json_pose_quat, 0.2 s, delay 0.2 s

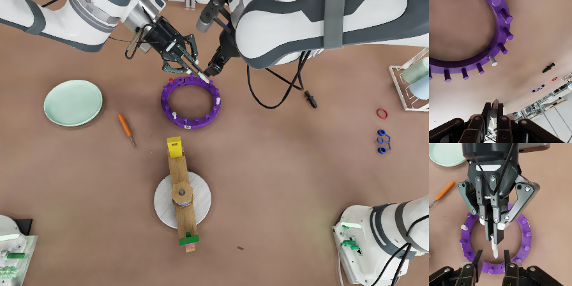R 440 -51 204, 15 38 -92, 91 -41 -3, 32. L 456 -14 169, -34 -74 -59, 67 -63 40, 13. Camera -3 7 706, 38 -11 -92, -4 -99 10
{"right": {"position": [0.440, -0.051, 0.204], "rotation": [0.122, -0.825, -0.527, -0.166], "gripper": 0.032}, "left": {"position": [0.456, -0.014, 0.169], "rotation": [0.335, 0.847, 0.274, -0.309], "gripper": 0.013}}

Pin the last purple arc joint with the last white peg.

{"right": {"position": [0.438, -0.056, 0.203], "rotation": [0.111, -0.824, -0.533, -0.159], "gripper": 0.031}, "left": {"position": [0.457, -0.014, 0.169], "rotation": [0.215, 0.707, 0.540, -0.403], "gripper": 0.000}}
